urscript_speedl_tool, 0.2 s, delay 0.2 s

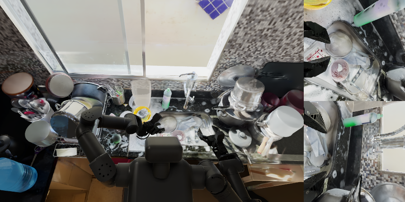R 410 1168 514, -18 35 92, 98 1 19, 95. L 96 1210 520, 53 74 40, 62 -2 -79, 37. Camera 1413, 2 85 53, 100 -2 0

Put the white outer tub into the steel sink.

speedl(in_tool([0.000, 0.000, 0.000, 0.00, 0.00, 0.00]), a=5) # right
rq_move(1) # right
speedl(in_tool([-0.056, -0.103, -0.073, 0.34, -0.23, -0.04]), a=5) # left
rq_move(152) # left
